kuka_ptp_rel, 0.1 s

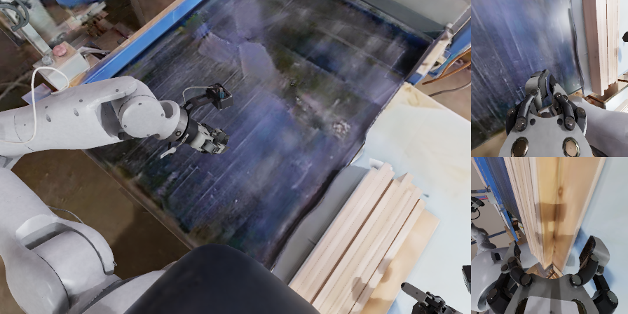R joints 4 -11 -3 -87 46 -2 77, 392 -316 83, 5 74 -67, 3 -67 -74, 121. L joints 122 2 -140 -127 -30 21 -54, 375 229 179, 40 -47 -79, -28 -88 38, 0. Camera 179 28 832, 28 23 -93, 64 -77 0

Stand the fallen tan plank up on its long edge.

R: PTP_REL {A1 -0.22, A2 -0.63, A3 -0.13, A4 0.73, A5 0.47, A6 -0.02, A7 0.35}
L: PTP_REL {A1 0.28, A2 0.53, A3 0.16, A4 0.27, A5 -0.97, A6 -0.13, A7 0.52}
